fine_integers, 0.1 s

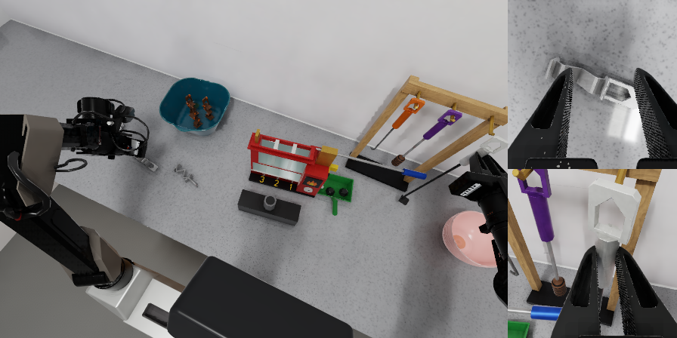R 503 -301 321, 95 22 -22, 23 -97 0, 16. L 316 482 94, 45 12 -89, 20 -98 -3, 42. Camera 128 4 727, 38 18 -91, 42 -91 0
50334,-30060,32052,-23276,-2650,-18686,1574,31553,48190,9368,-29666,-2917,-7270,4209

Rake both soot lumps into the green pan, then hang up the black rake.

50350,-30064,32023,-23296,-2646,-18663,0,31586,51663,8558,-29705,-4566,-6370,4228
